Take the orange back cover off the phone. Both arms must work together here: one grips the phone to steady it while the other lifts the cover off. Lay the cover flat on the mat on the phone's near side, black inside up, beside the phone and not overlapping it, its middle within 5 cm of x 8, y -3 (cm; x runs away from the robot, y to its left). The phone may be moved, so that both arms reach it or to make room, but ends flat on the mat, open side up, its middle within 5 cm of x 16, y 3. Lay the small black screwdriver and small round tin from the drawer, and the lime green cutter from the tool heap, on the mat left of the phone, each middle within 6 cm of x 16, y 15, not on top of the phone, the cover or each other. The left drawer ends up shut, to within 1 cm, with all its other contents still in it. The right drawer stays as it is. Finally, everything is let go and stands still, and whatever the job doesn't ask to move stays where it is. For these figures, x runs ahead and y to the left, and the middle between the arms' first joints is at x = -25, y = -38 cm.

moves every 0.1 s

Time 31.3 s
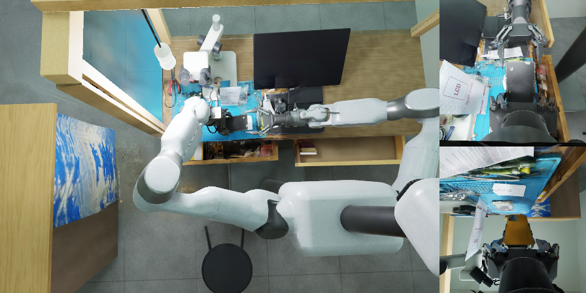C584 R526758299402517499502501400089e674688297 L516769300551586501503499400073e459646236

R507501502e505498498
R526501507501499498500e519491493
R553501513502500496500e538481485
R576499519502501495500e554473474
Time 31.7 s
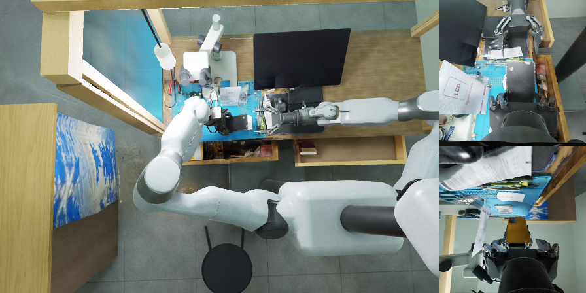C584 R535759299402520497504501400089e680685294 L516769300551586501503499400073e459646236

R590494516501502496500e564470462
R595487510501503497500e568472451
R592482499e566476441
R582477491500503502500e559483435
